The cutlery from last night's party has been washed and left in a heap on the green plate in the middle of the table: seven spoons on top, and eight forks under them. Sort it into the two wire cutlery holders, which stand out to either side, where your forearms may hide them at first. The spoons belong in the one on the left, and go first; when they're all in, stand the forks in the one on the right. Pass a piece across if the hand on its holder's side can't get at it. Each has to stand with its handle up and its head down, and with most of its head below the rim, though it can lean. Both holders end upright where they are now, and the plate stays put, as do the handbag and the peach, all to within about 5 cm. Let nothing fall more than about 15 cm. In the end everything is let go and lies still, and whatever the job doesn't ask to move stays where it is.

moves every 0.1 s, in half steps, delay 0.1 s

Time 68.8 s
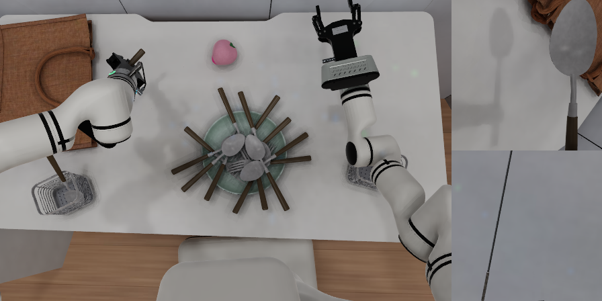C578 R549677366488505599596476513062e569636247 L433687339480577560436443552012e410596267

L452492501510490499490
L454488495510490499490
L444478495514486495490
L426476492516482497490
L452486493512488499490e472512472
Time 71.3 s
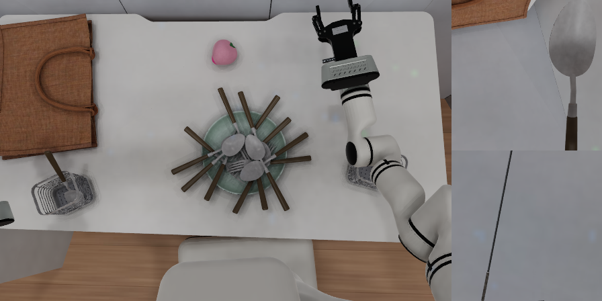C578 R549677366488505599596476513062e569636247 L369635301469511594407477472012e379582197

L527482443509510482490
L529494446505510484490
L531500448503510480490
L527502453501508484490
L520500465501504488490
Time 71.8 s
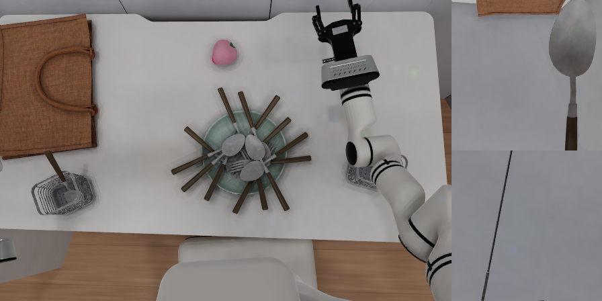C578 R549677366488505599596476513062e569636247 L377631287480508598402497480012e382575189

L518504473501504490490
L515504477501504490490
L513504479498502492490
L511504483498502494490
L511504485500502494490
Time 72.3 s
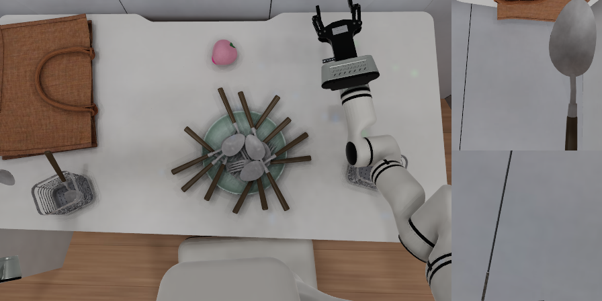C578 R549677366488505599596476513062e569636247 L381632281483510598402506483012e383573187

L509504486500502494490
L509504486500502494490
L509502486500502494490
L505502490
L502502494
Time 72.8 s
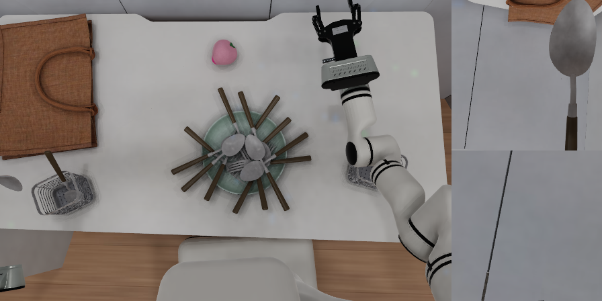C578 R549677366488505599596476513062e569636247 L383633278486510598402511485012e383574186

hold
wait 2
L502530498500500500508
L502560498
L504546500
L504542502
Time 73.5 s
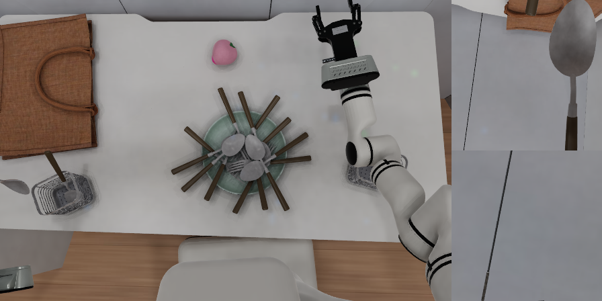C578 R549677366488505599596476513062e569636247 L383640277485510598402511484013e384580184

L502558502
L504564500
L506564500
L506568502
L506562502
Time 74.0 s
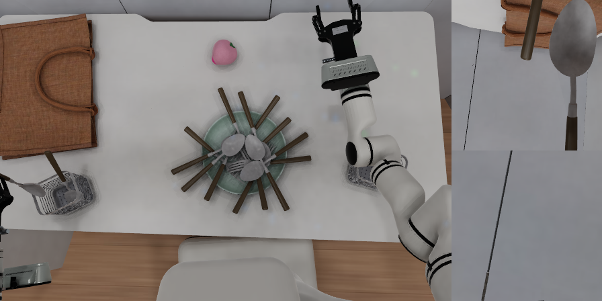C578 R549677366488505599596476513062e569636247 L383655276485510598402510484013e385595184

L504560502
L502566500
L502550502
L504542502
L502544502
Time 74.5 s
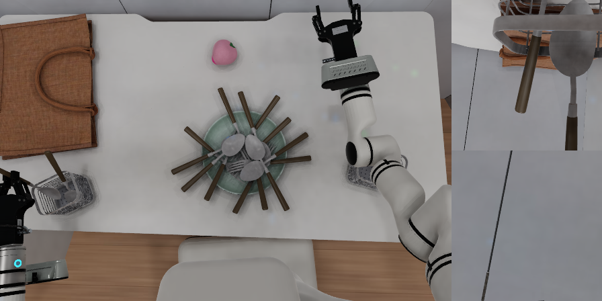C578 R549677366488505599596476513062e569636247 L383670276485510598402511484013e389609186

L504548502
L504540502
L504534502
L504532504
L504518504500500500514
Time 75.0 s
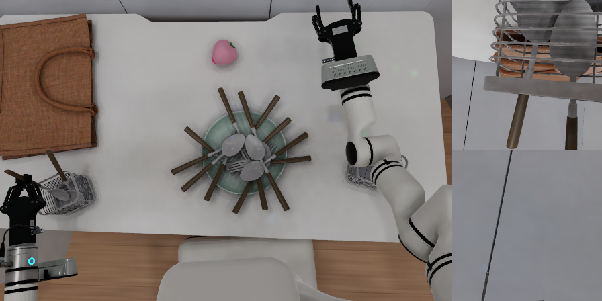C578 R549677366488505599596476513062e569636247 L382681275485510598402511484013e394619189

L506504504500500500514
L502500502500500498509
hold
hold
hold
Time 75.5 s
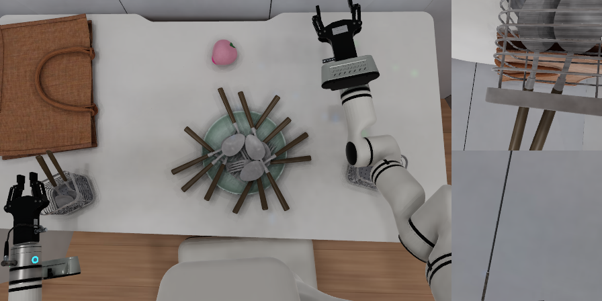C578 R549677366488505599596476513062e569636247 L383683276485510598402511484025e395620189

hold
L500474500
L500448500
L496430498
L496426498
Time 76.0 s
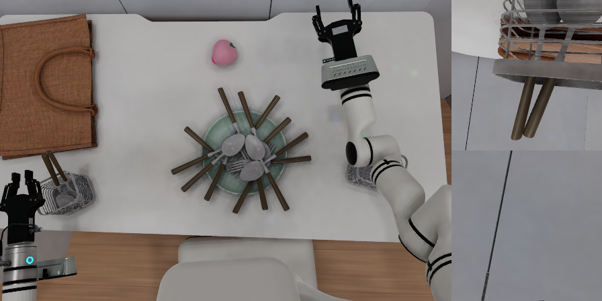C578 R549677366488505599596476513062e569636247 L384676276486510598402511485025e392615188

L496456496
L496488496
hold
hold
hold
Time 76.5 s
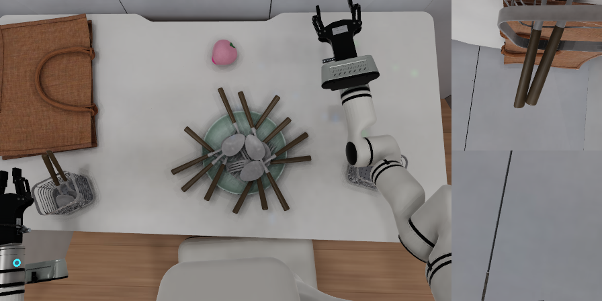C578 R549677366488505599596476513062e569636247 L383668276486510598402512484025e388607186

L522496499500510508500
L548490499497522514500
L566488500497530518500
L572486502499532520500
L550490503499520512500
L550494503497520512500
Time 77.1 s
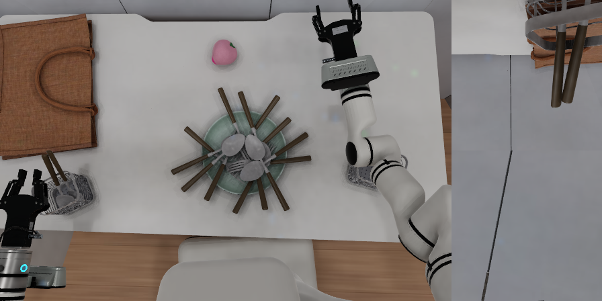C578 R549677366488505599596476513062e569636247 L396666276504512599400498504025e386603187

L566498500497528518500
L550498501497520512500e498488496
L550500501497520512500e498488496
L562502496497526518500
L548502497497520512500
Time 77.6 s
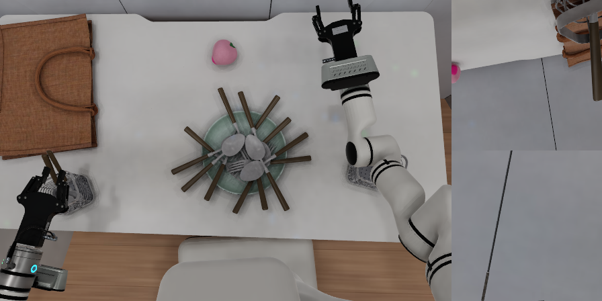C578 R549677366488505599596476513062e569636247 L410666276521516596404484524025e384600188

L550502499497520510500
L566506498495528516500
L550502501497520512500
L548504501497520514500
L566510498495528518500
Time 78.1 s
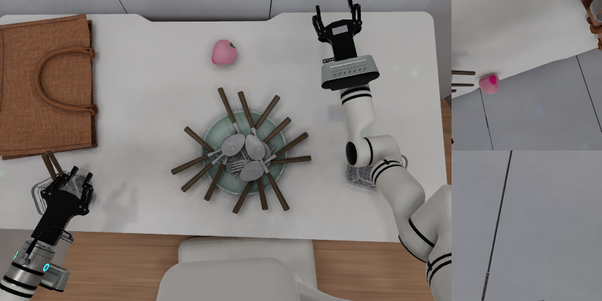C578 R549677366488505599596476513062e569636247 L423667275537523590413474542025e382596192

L550506499497522512500
L550508499497520512500e496490506
L564512496495526518500e495488512
L548504499497520512500
L548508499497520512500
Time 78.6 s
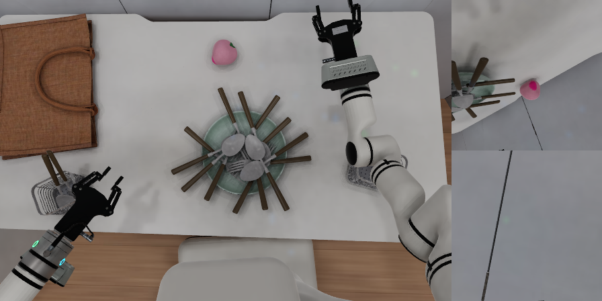C578 R549677366488505599596476513062e569636247 L438670274551533580428465560025e380593196

L564514498495528518500
L548506499497522510500
L546506501497522512500
L562516496495528518500
L548504501499520512500
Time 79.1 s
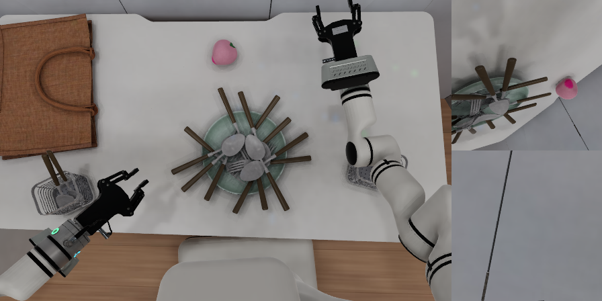C578 R549677366488505599596476513062e569636247 L451674273561543566447460575025e378591202

L546508501497520512500
L560516497495526518500
L544504501499520512500
L546506499497520510500
L562516496495528518500
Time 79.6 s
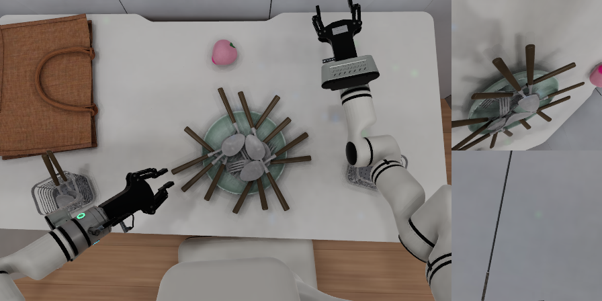C578 R549677366488505599596476513062e569636247 L463677272566553553468456584025e378593208

L548502503499520510500
L546504501499520510500
L558518495497528518500
L574510496497534518500
L572510496497534520500
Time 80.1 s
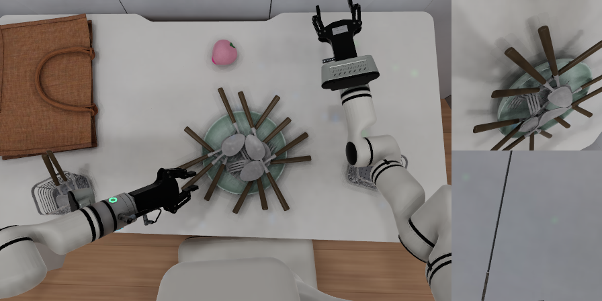C578 R549677366488505599596476513062e569636247 L476681271568565535495457590025e380601218

L570510496499534520500e541558587
L570508496501536520500e553550595
L568510494497534520500
L566508496499534522500
L563508490499534522500
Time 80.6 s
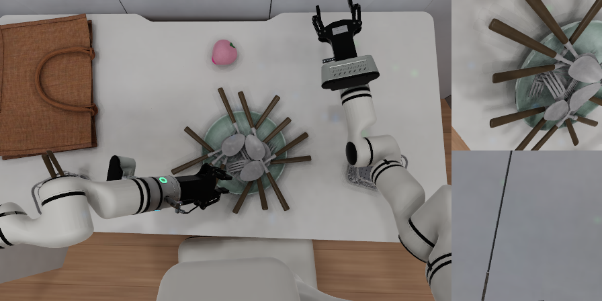C578 R549677366488505599596476513062e569636247 L493684269561578513530463588025e392610242

L563508488499534522500
L559508487499534522500
L559506487501534522500
L555506485501534524500
L553504481501534524500
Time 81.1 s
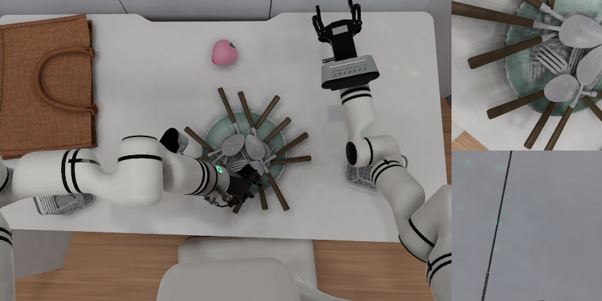C578 R549677366488505599596476513062e569636247 L507687266544590496562473574025e417607266

L551502479501532524500
L545500479501528524500
L531498486501518514500
L525498485501516512500
L521500485501516516500
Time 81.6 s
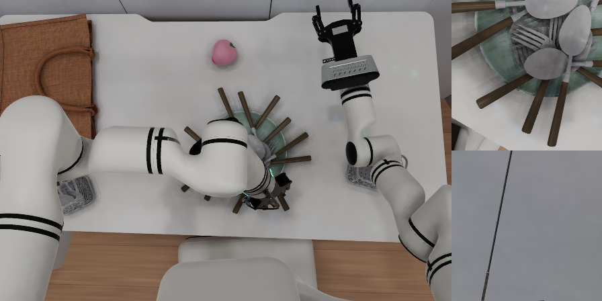C578 R549677366488505599596476513062e569636247 L517688262525596488581487557025e444601274

L525498483501516514500
L519500487501512510500
L515498489502508508500
L513498489502508508500
L515498489502510508500
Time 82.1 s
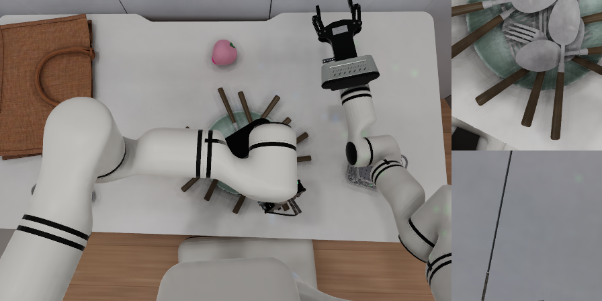C578 R549677366488505599596476513062e569636247 L521688259513598487588495548025e458598272

L515500489502510508500e545480489
L513500491502508508500e543478488
L508500494500504504500
L504500496
hold
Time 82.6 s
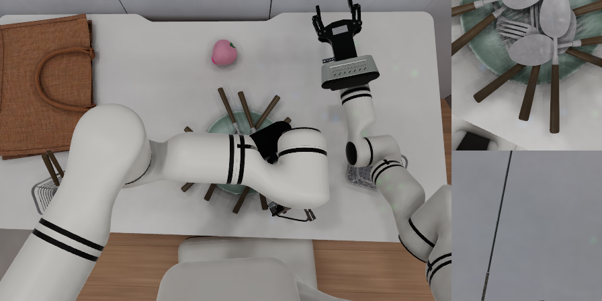C578 R549677366488505599596476513062e569636247 L523688257507599487591500543025e466595270

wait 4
L493518516498500500500
L486538531494500498500
L478552541492498498500
L478556541490496497500
L484540529492496498500
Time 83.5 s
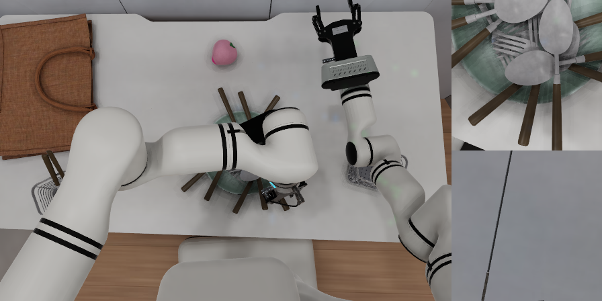C578 R549677366488505599596476513062e569636247 L521695263508598483591500541025e464600270

L487540523494496498500e498512496
L489548525494498496500e506516492
L491548518
L498540500
L503534490
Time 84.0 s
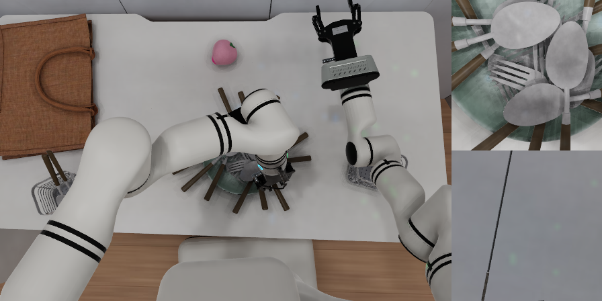C578 R549677366488505599596476513062e569636247 L518706269510597479591500542025e464605268

L500530494
L500518496500500500474
L498506500500500500474
L498502502500500500487
L498502502500500500488
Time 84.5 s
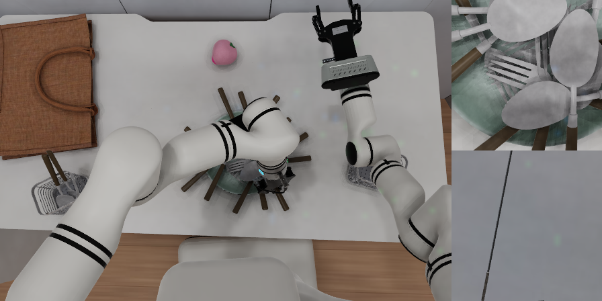C578 R549677366488505599596476513062e569636247 L518711268510597478591500542012e465608266

L498502502500498502488
L500500500500498500488
L500480500
L498462504
L498432506e484444527
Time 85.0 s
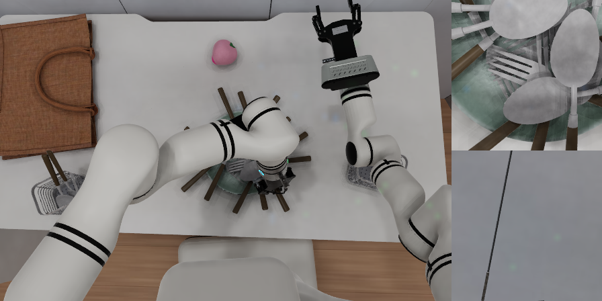C578 R549677366488505599596476513062e569636247 L518709267511597478591500543012e463606267

L502408504e482426531
L485428517505490490490
L470458528507480480490
L454478531509476477490
L456480532509474475490
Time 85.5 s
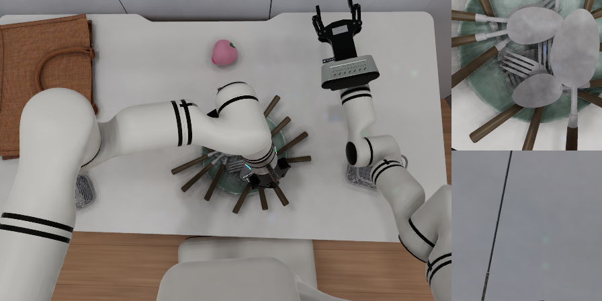C578 R549677366488505599596476513062e569636247 L515693271522596483585490551012e448595274

L454478527509474477490
L452476525509474477490
L451472521507474474490
L447470521507472474490
L447470517507472474490e393482450
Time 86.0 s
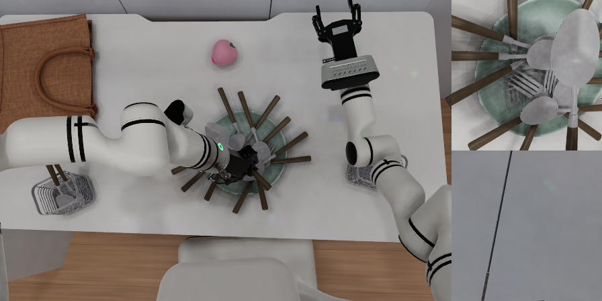C578 R549677366488505599596476513062e569636247 L503686277545589498566468568012e417592271

L447468515507472474490e399486440
L443466515507472476490
L443464513507472476490
L443462511507472476490
L441462509505472476490
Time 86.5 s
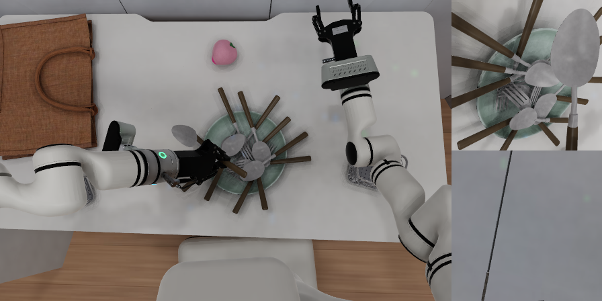C578 R549677366488505599596476513062e569636247 L490677280563576518537451579012e392590253

L443464509505472476490
L445466509505472478490
L468482504503484488490
L488496501
hold
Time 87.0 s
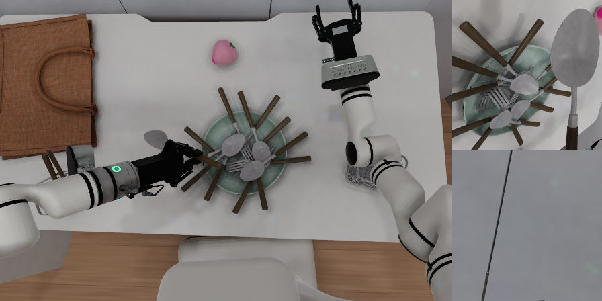C578 R549677366488505599596476513062e569636247 L479670282569564533513444582012e380587233

hold
hold
L476490501502494492508
L452480501505486482500
L432478504503478480500
L430474502503478478500
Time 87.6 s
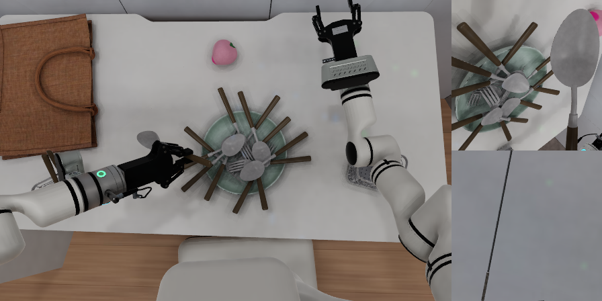C578 R549677366488505599596476513062e569636247 L473666282572557539503441580012e379582230

L448480501503484482500
L446474503503482482500
L438460506505476476500
L430460504503472476500
L434460504502470474500e493502440
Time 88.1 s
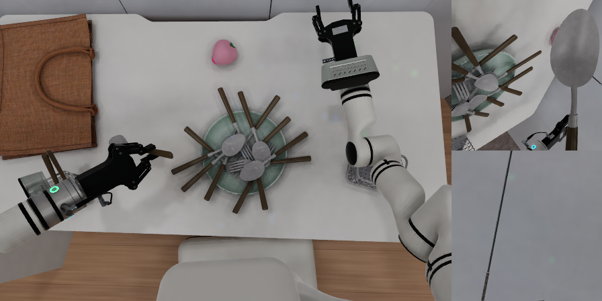C578 R549677366488505599596476513062e569636247 L458657283573540555475440576012e378576221

L438458504502470474500e496506438
L438460504503470476500
L440458505501468478500
L438460504499468478500
L436462502499468478500
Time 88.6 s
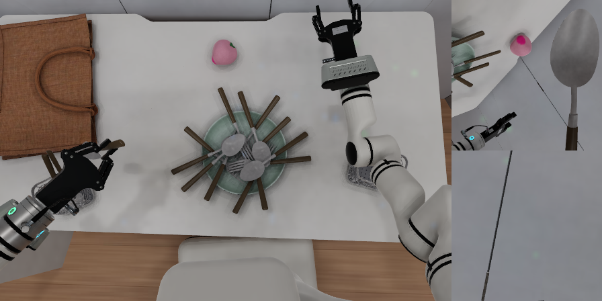C578 R549677366488505599596476513062e569636247 L442646284562524575443448564012e377576209

L434466502499466478500
L432470500499466478500e507500456
L432472498499466478500e509500456
L430478496499466480500
L430480494499466480500
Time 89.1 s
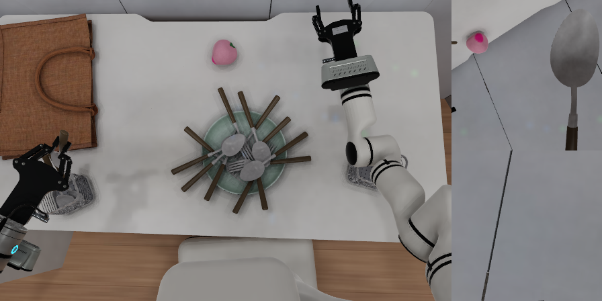C578 R549677366488505599596476513062e569636247 L425638284541514590418462543012e378575199

L458488496501480488500
L456492495501480486500
L436490492501472480500
L454496493501480488500
L456498491501480488500
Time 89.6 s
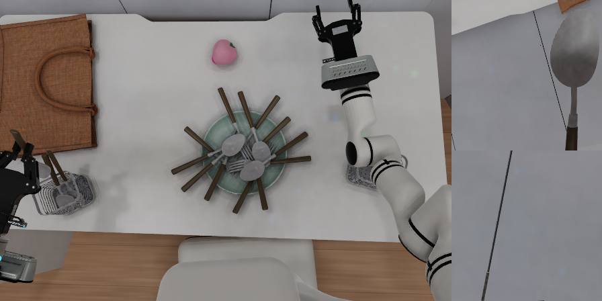C578 R549677366488505599596476513062e569636247 L411635283522509597406475524012e380576194

L441496489499472480500
L433498484499468476500
L437500484501468476500
L443504483501470476500
L449506483502470474500
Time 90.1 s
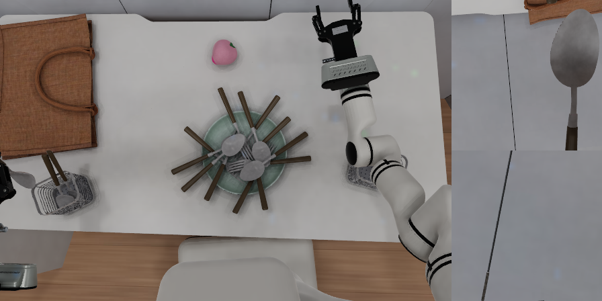C578 R549677366488505599596476513062e569636247 L396635279499508600400493499012e381579189

L463532486501478480500
L477556491501484486500
L488570495500492492500
L500570500
L504572502
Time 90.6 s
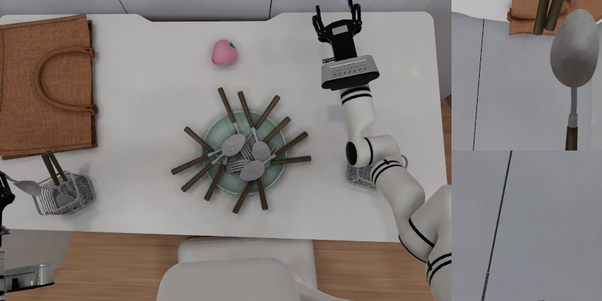C578 R549677366488505599596476513062e569636247 L389646276485508598401506484012e384590185

L504546504
L504546502
L504560502
L506572500
L508568500
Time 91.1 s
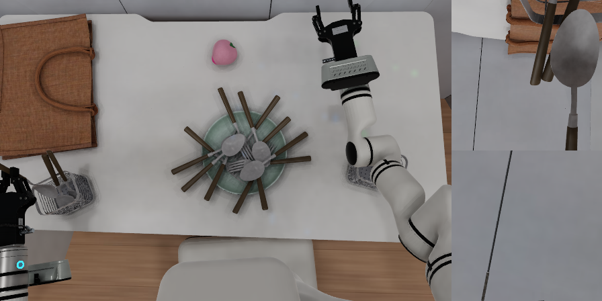C578 R549677366488505599596476513062e569636247 L389662276485508598401506484012e387604185

L508568498
L508542500e526540496
L506532500e522532495
L500540498
L502542500
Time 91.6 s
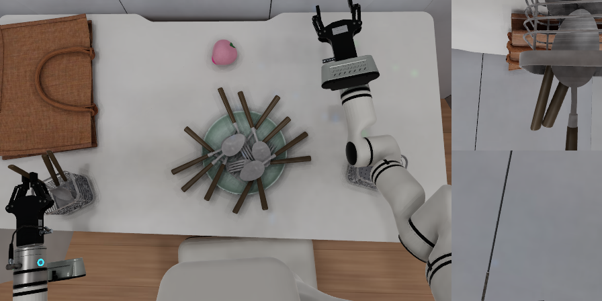C578 R549677366488505599596476513062e569636247 L389676275485508599401506484012e393616186

L506532504
L504518502500500500514
L504506502500500500514
L504500502500500500510
L504500502
